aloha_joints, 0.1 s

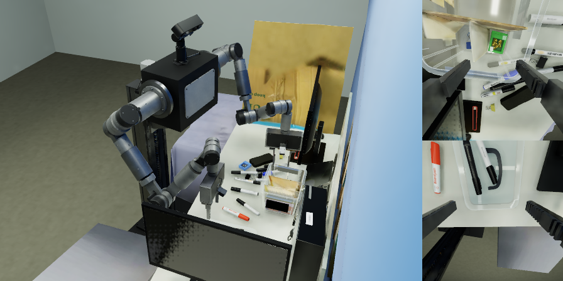R joints 133 -86 -108 -104 25 142 18, 381 -237 179, 1 0 -100, 21 -98 0, 91. L joints -114 -105 126 -99 -3 127 29, 479 208 153, 0 1 -100, -94 -35 0, 61. Torso joints 666. Base. Camera 981 -1209 1285, -44 70 -56, 85 53 0
[-1.989, -1.832, 2.200, -1.723, -0.053, 2.214, 0.514, 0.66, 2.324, -1.498, -1.881, -1.808, 0.430, 2.474, 0.318, 0.99, 0.666, 0.000, 0.000, 0.000]

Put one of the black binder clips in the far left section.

[-1.989, -1.832, 2.204, -1.733, -0.057, 2.220, 0.502, 0.67, 2.324, -1.498, -1.881, -1.808, 0.430, 2.474, 0.318, 1.00, 0.666, 0.000, 0.000, 0.000]
